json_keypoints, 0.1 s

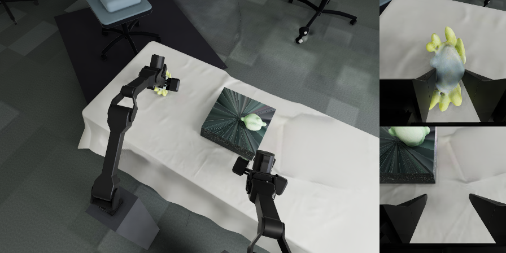R 374 -178 99, 62 0 -79, 0 -100 0, 86. L 601 407 36, 56 15 -82, 26 -97 0, 43. Camera -52 -110 996, 45 25 -86, 49 -87 0
{"right": {"points": [299.9, -178.2, 193.3, 373.9, -125.1, 98.8, 374.1, -231.1, 98.9]}, "left": {"points": [534.4, 389.6, 134.3, 609.5, 376.8, 36.3, 592.9, 438.0, 36.1]}}

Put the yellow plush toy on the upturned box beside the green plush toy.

{"right": {"points": [300.1, -178.2, 193.3, 373.9, -125.1, 98.7, 374.1, -231.1, 98.8]}, "left": {"points": [534.5, 389.9, 134.4, 608.6, 380.6, 36.4, 593.9, 434.8, 36.2]}}
